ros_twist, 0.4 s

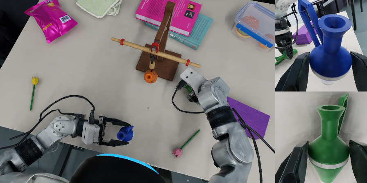R 388 -139 23, 26 16 -95, 81 -57 13, 42. L 171 45 134, 13 -99 -6, -94 -10 -31, 42. Camera 88 -9 693, 36 9 -93, 25 -97 0

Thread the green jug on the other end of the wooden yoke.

right_twist: {linear: {x: 0.002, y: 0.005, z: 0.005}, angular: {x: 0.01, y: -0.02, z: 0.01}}
right_gripper: {position: 0.028}
left_twist: {linear: {x: 0.000, y: 0.000, z: 0.000}, angular: {x: 0.00, y: 0.00, z: 0.00}}
left_gripper: {position: 0.028}
